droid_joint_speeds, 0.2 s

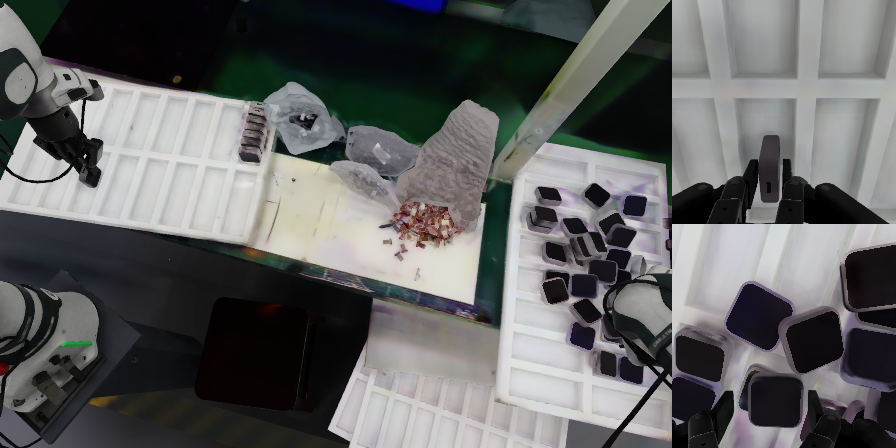R joints -11 32 2 -111 -2 145 -141, 623 -486 49, 3 0 -100, 74 67 2, 66. L joints 4 4 31 -155 -1 144 8, 268 582 51, -23 -12 -97, 45 -89 1, 25. Camera 245 -95 853, 27 20 -94, 58 -81 0

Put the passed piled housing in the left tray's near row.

[0.00, 0.01, 0.00, -0.01, 0.00, 0.01, 0.00, 0.25, 0.00, 0.00, 0.00, 0.00, 0.01, 0.00, 0.00, 0.48]
